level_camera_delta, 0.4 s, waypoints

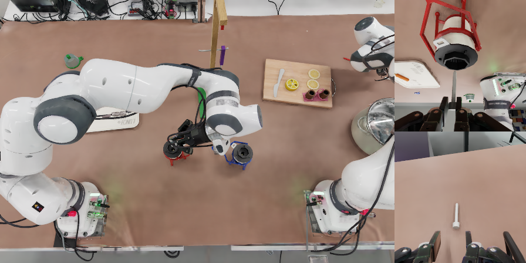R 907 985 693, 69 71 -15, -21 0 -98, 36. L -99 841 281, -78 62 -1, 1 0 -100, 12. Camera 1045, -1 93 36, 100 1 0

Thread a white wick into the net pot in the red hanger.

R500500500500500500499 L498502499499500500488
